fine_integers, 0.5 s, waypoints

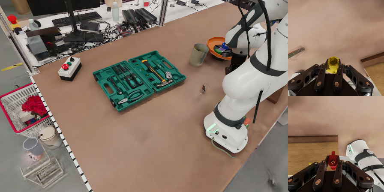R 84 -301 204, -51 -9 -85, 15 -99 2, 34. L 133 206 81, -27 10 -96, -35 -94 0, 38. Camera -51 1145 757, 46 -46 -76, -63 -77 8
8440,-30128,20382,29601,2131,-8319,3418,13325,20557,8121,-30099,5390,4495,3830

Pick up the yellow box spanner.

7024,-30335,20134,29633,2076,-8278,12,13311,20536,8119,-30098,5390,4510,0
